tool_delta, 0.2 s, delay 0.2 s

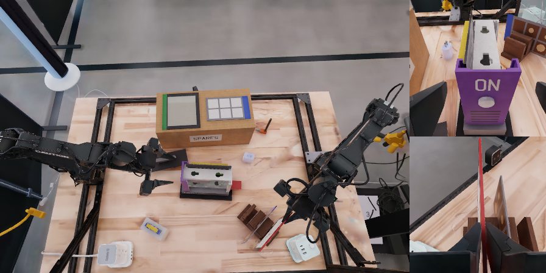R 254 848 95, -53 66 -53, -71 0 71, 3. L -120 835 255, 90 43 -5, -5 0 -100, 79. Camera 1034, 0 91 41, 100 1 0

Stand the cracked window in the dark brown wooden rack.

R491501508500500500497 L500500500500500500501
